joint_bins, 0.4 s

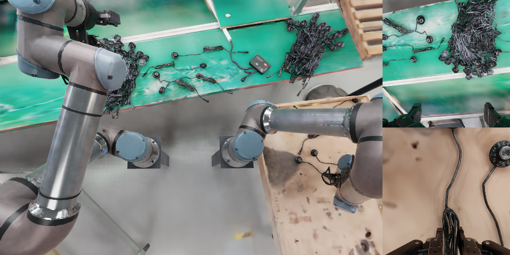R joints -28 -55 116 -150 -90 3, -127 -762 -90, 0 0 -100, 87 -49 0, 23. L joints 71 -127 111 -104 -81 -16, 373 287 443, 53 -1 -85, -1 100 -2, 88. Camera -108 0 986, 23 -1 -97, -1 -100 0

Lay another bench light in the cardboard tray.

128 128 128 128 128 128 133 128 128 128 128 128 128 255
